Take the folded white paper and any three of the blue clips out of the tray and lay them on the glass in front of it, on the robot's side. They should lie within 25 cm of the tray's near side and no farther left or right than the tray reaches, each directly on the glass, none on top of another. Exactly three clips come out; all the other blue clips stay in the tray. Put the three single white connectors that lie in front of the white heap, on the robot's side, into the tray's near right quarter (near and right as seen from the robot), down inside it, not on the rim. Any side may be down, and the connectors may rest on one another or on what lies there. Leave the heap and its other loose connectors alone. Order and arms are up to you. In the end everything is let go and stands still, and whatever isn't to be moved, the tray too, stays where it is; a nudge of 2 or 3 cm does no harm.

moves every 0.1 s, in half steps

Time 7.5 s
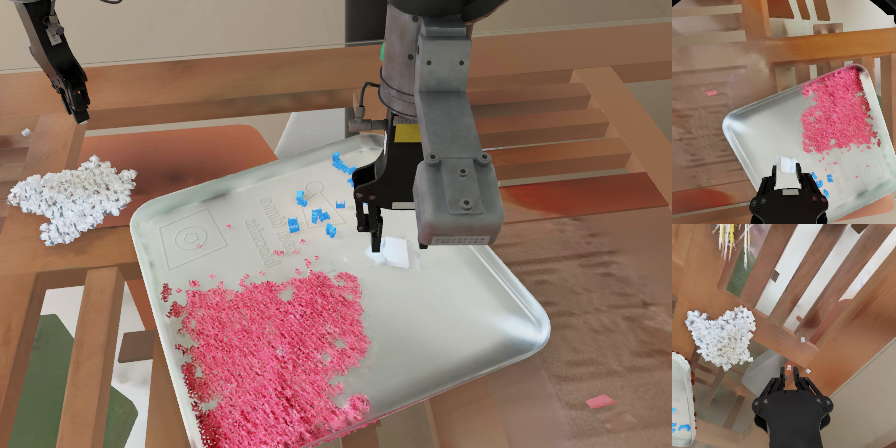C548 R423606388500600500436500577015e405512462 L511602336496600494400496497035e573515387

R500512504 L499510491
R501510503 L500510496
R503510503 L498510499
R503510503 L497510501
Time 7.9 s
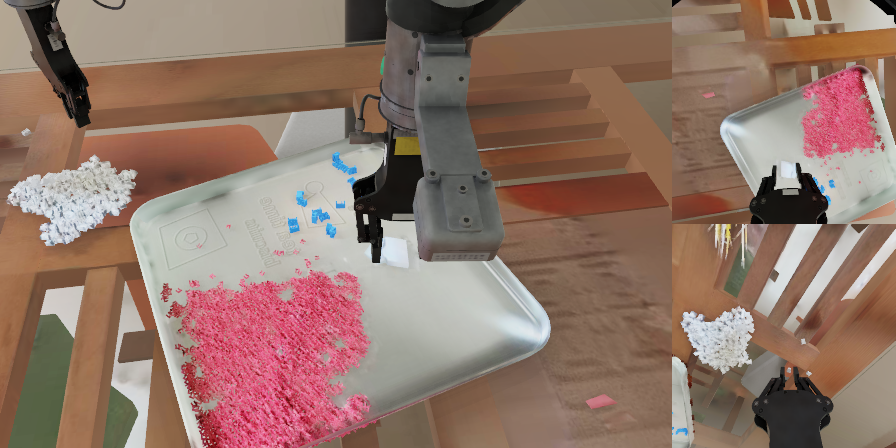C548 R423607388500600500436500577015e406513461 L511604335496600494400496496035e571515387

R502510505 L499508502
R502510505 L499508502
R503510503 L499508502
R503510503 L498508504
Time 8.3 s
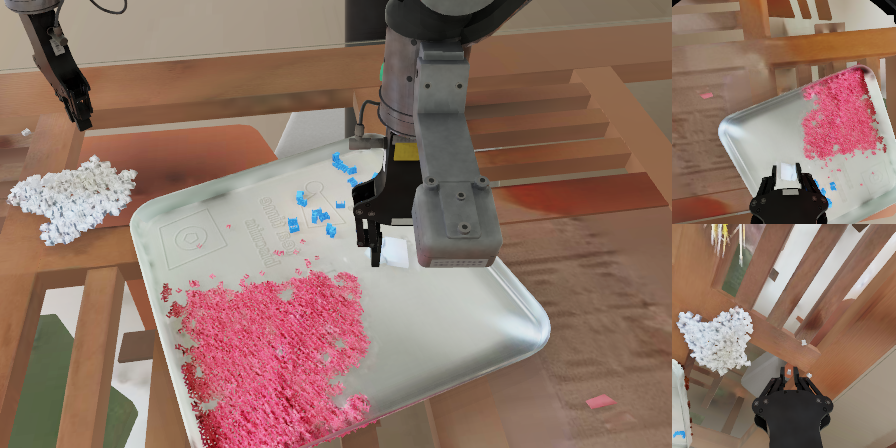C548 R423609388500600500437500577015e406513461 L511605335496600494400496496035e571515387

R503510503 L498508504
R503510503 L498510504
R502510505 L500510504
R500500500 L500500500
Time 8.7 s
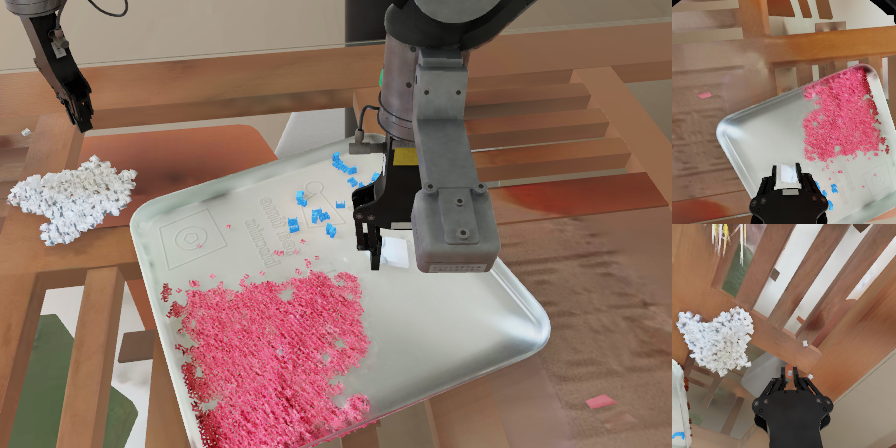C548 R423609388500600499436501577013e406514461 L511606335496600494400496497035e570516388

L500500500
R500500500
hold
hold
hold
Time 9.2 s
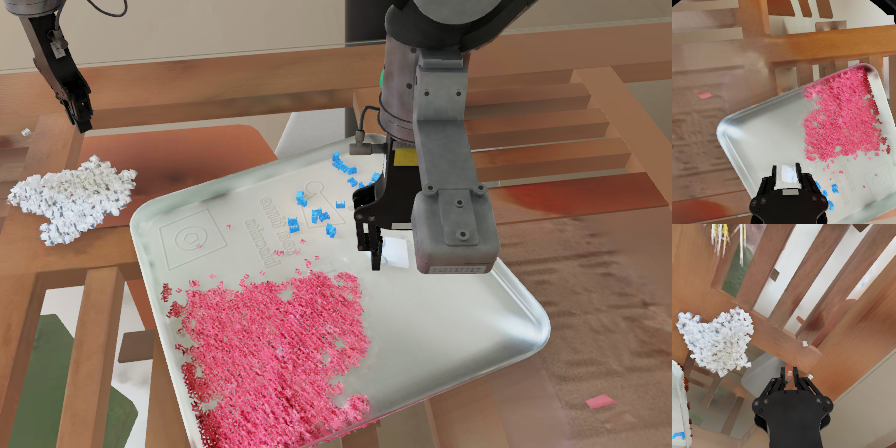C548 R423609388500600500436500577013e406514461 L511606335496600494400496497035e570516388

hold
L498502504
L496504505
L498506506
L498508504
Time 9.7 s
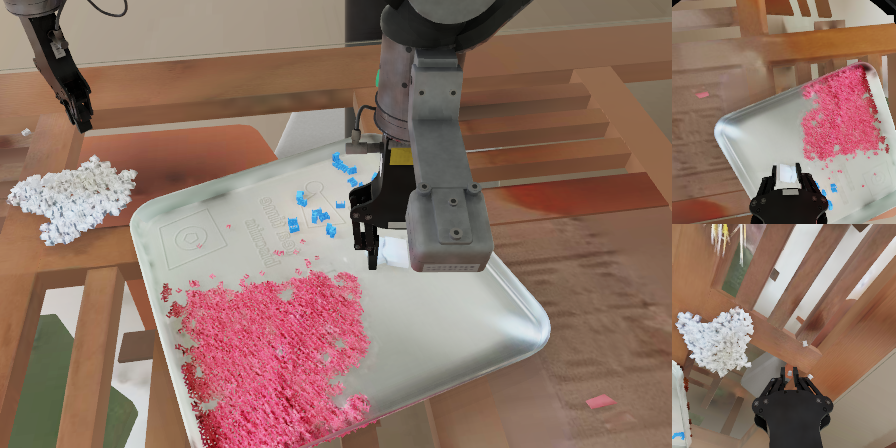C548 R423609388500600500436500577013e406514461 L510607335496600494400496497035e570516388

L501510503
L500500500
L500500500
hold
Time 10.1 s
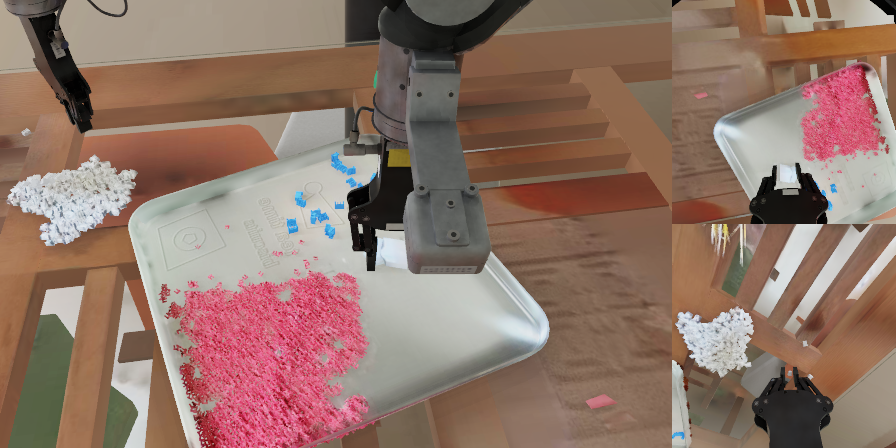C548 R423609388500600500436500577013e406514461 L510607335496600494400496497035e569516388

hold
hold
hold
R499500502498500499486 L502504501500500500482
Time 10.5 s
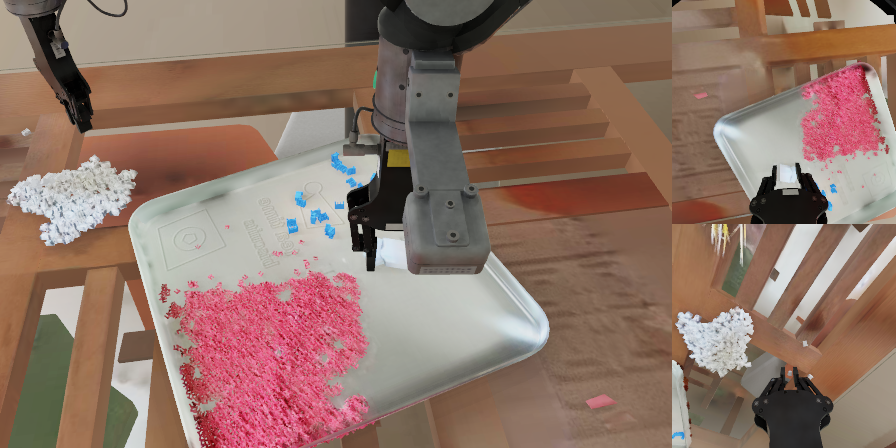C548 R423609388500600500436500577010e406514461 L510607335496600494400496497032e569516388

R499502502498500499486 L502504501500500500482
R499500502500500500495 L502504501500500500489
R500500500499500502495 L500502500500500500495
R500500500500500500495 L500502500500500500495
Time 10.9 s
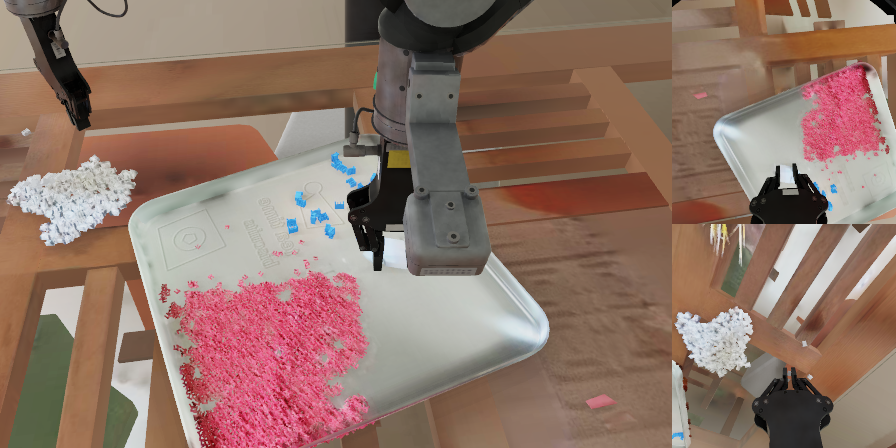C548 R423609388500600500436500577006e406514461 L510607335496600494400496497022e569516388

L502502501500500500495
L502502501500500500505
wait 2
R509480493 L496486516
R519460486 L491472531
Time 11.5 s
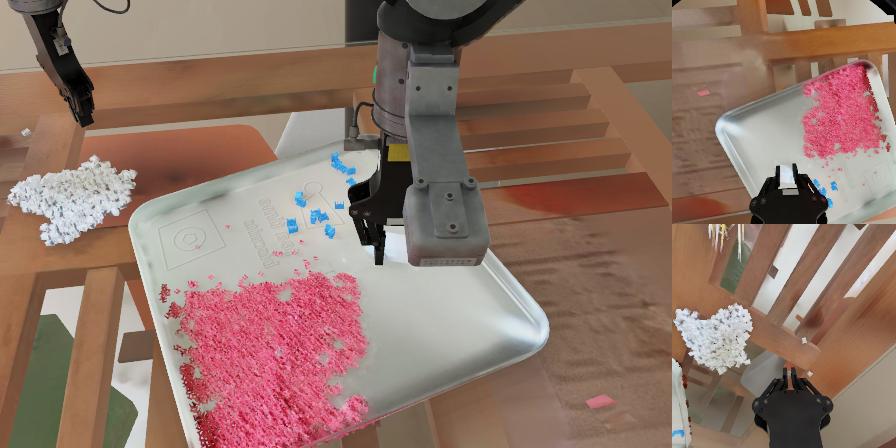C548 R425607389501600501436500577006e406514460 L510606337497600494400497497022e570516388

R538456466496500500495 L480470546
R547464455 L476476557
R554470456 L478482558
R553476451496498498495 L479486560
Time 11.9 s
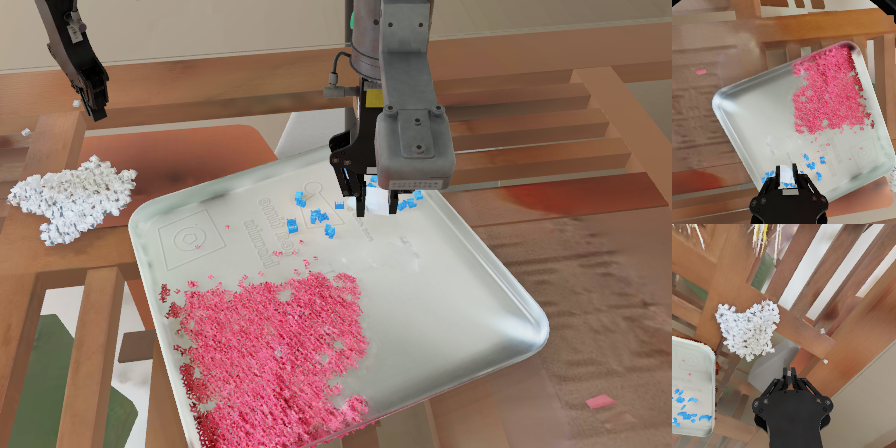C548 R433601381500600499437501577006e409516455 L506601348497600494400497497022e574519390

R557482448 L478490562
R557486448 L475492568500502500500e507504505
R535490465497500501495e509496463 L486494544e502494494
R530492461 L487494540
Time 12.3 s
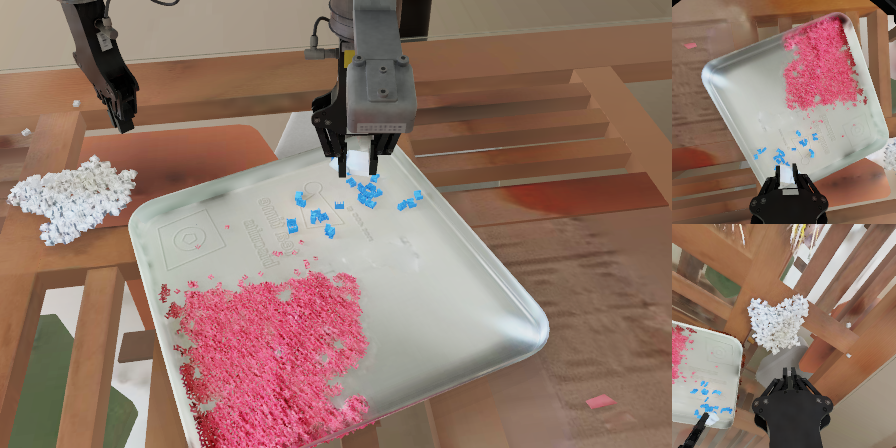C548 R442599373500600498437502577006e413517447 L502600359497600494400497497022e576520392

R538494451497500501495 L483494549499498497500
R553492442 L476496566
R532494461 L481498544e497492492
R529498458498498499495 L483498540
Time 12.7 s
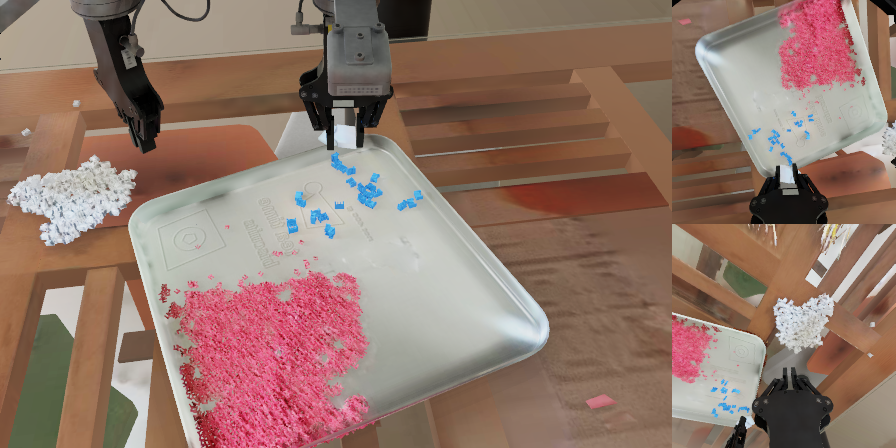C548 R450598364500600497437503577006e419517438 L499600370498600494400498496022e575521392

R535502448 L479496550
R546500437496498500495 L475500568
R531498459 L484500543
R526504459 L483500540e483492493
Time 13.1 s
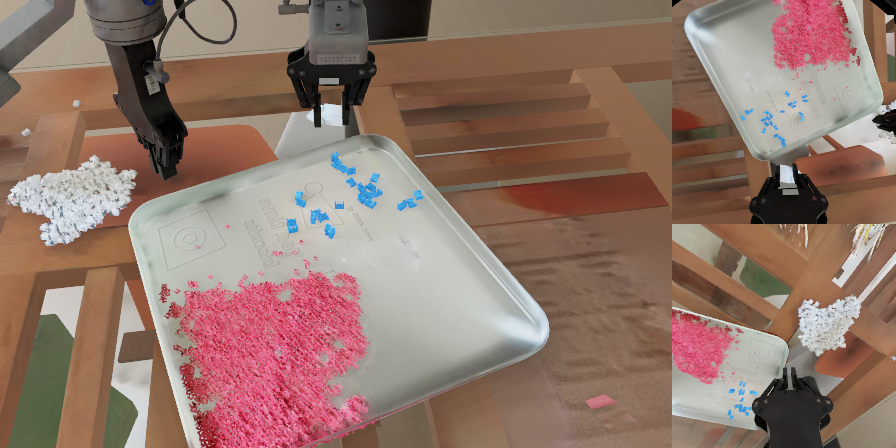C548 R456599355500600495436504577006e426518430 L496601380498600494400498496022e573521392

R530510445 L480504552499500497500e477494492
R537508440 L477504560
R525504456 L483502540
R516510468497500501495 L487508529
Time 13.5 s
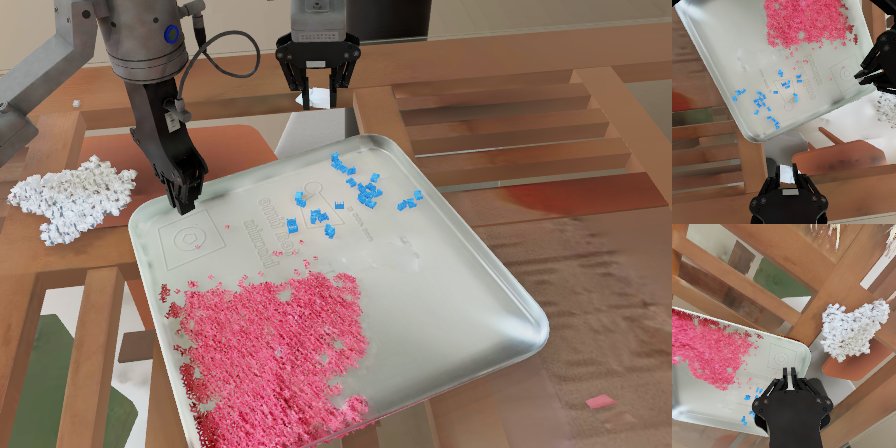C548 R462601345501600495436504577006e435517422 L492603390499600494400499497022e569520392

R510516472 L488514528
R510518476 L488516528
R508514477 L491512522e488496497
R508510482 L493508517e490492493
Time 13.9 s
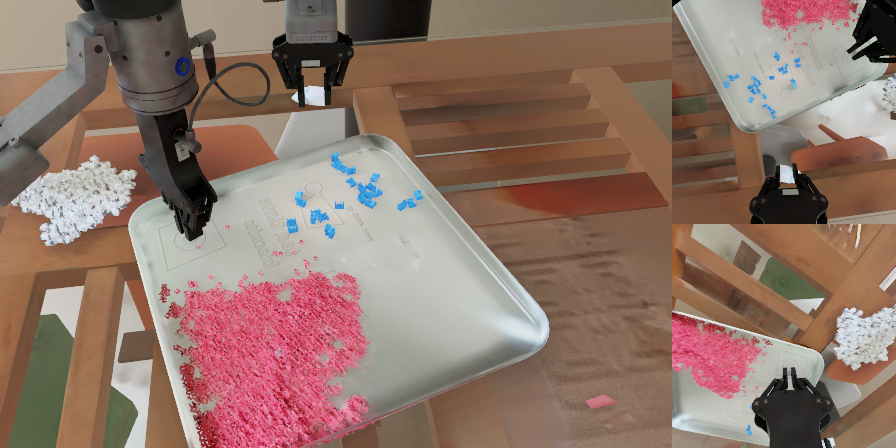C548 R464605341501600494436505577006e440516418 L491606395499600494400499497022e567522393

R506506485 L494504508
R505506487 L492504508
R504506486 L492504509
R504506486 L493506510
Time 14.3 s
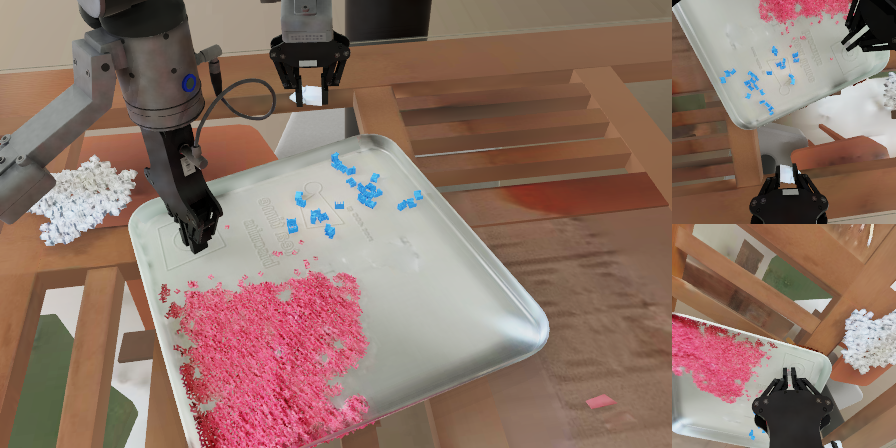C548 R465607339501600495436505577006e444515416 L490607397500600494400499497022e566522393

R504504486 L493506510
R502502490 L496502505
R500498496
hold
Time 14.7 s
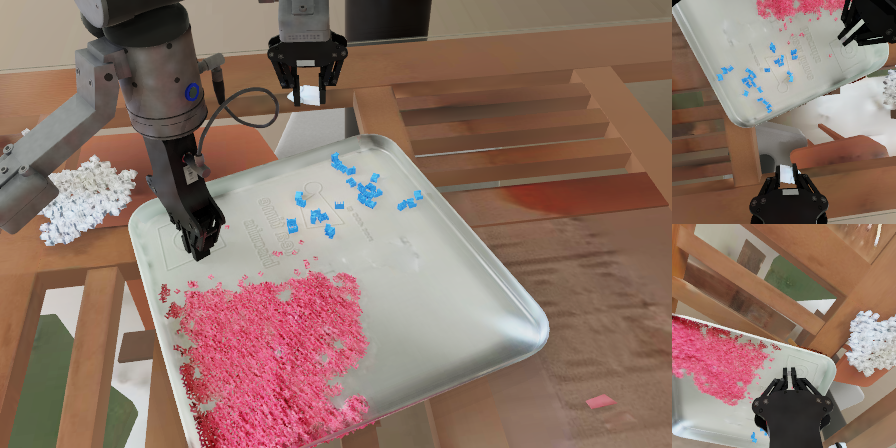C548 R465608338501600494436505577006e446514414 L489607398499600494400499497022e565522394

hold
hold
hold
R499498497498500499514 L499500502500500500514
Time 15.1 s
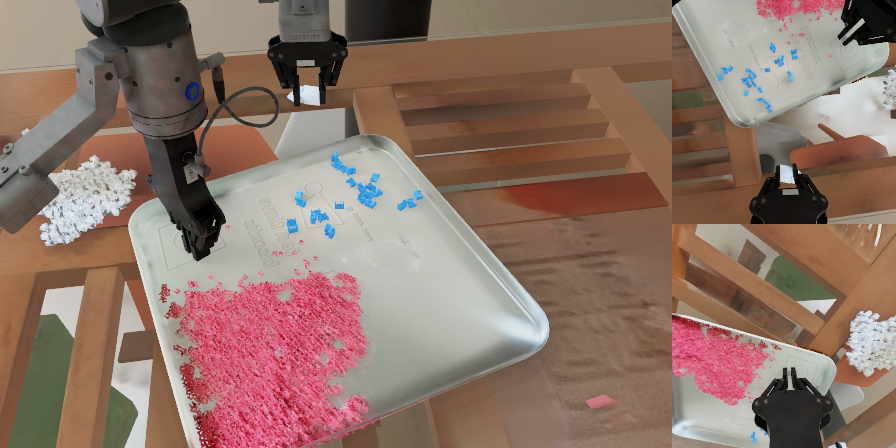C548 R465608338501600494436505577007e446514414 L489607398499600494400499497024e565522394

R499498497498500499509 L499500502500500500512
R500500500500500500505 L500500500500500500508
hold
hold
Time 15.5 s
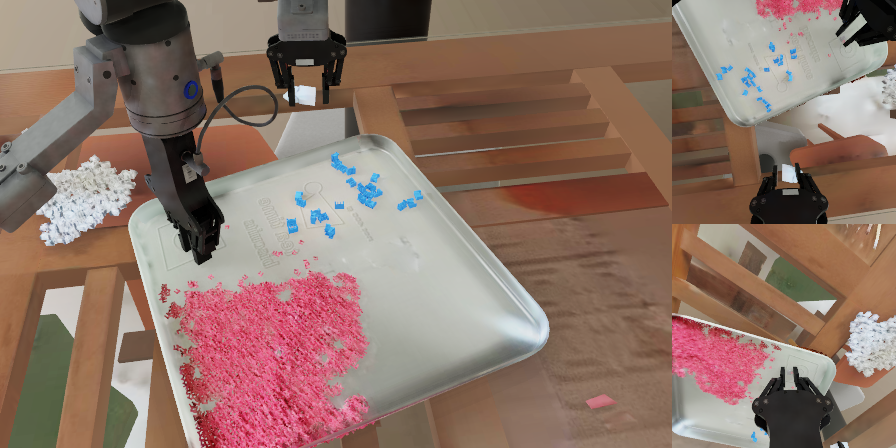C548 R465607337501600494436505577014e445515415 L489607398499600494400499497033e565522394

hold
R492484508 L503492497
R483466514 L505482493
R465464526500496500500 L509476484500504500500
R453472539500494500500 L507474475500506500500
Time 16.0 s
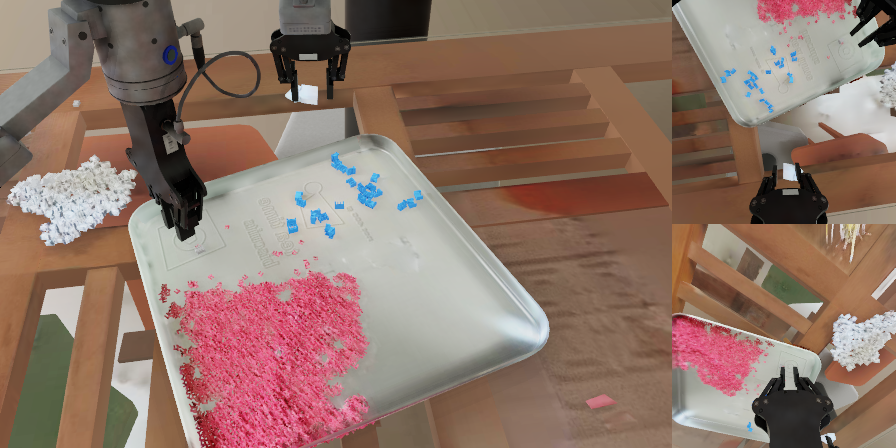C548 R461601341500600494435505576014e437515419 L491605397499600494400499499033e567521392

R456482536 L508480475500506500500
R456488538503496499500 L509484473500506500500
R451488542503492499500 L511484468502506501500
R444490544502494501500 L511484463502506501500
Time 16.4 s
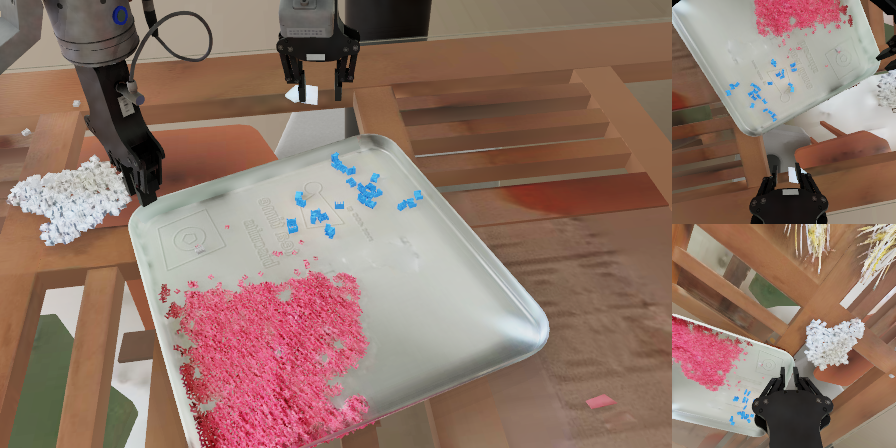C548 R451598349500600495431504573014e426515426 L493602393500600496400500504033e569518390

R445492546503494499500 L515486461499508502500
R445494548503494499500 L515488459499508502500
R443496547502496501500 L517488460500508500500
R445498546502494501500 L516488457500508500500
